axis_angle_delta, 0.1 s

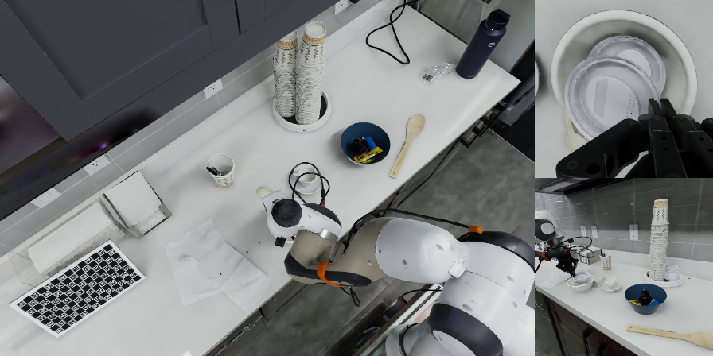R 497 76 84, 17 -14 -98, -50 84 -21, 5. Camera 202 323 1241, 36 -25 -90, -63 -77 -5

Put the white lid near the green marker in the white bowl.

position: -0.3 -0.4 -2.8; rotation: -0.26 -0.35 -0.90 2.2; gripper: 0.0
